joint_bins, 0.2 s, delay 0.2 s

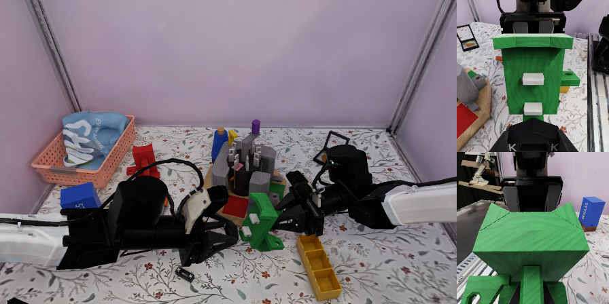R joints 37 94 44 25 -71 -22, 194 -61 186, -31 94 -13, 95 31 -1, 14. L joints -61 77 40 12 9 3, 166 23 188, 28 -88 -39, -95 -30 1, 44. Camera -171 12 679, 76 2 -65, 2 -100 0

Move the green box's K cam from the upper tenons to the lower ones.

128 128 128 128 128 128 0 128 135 131 133 128 128 0
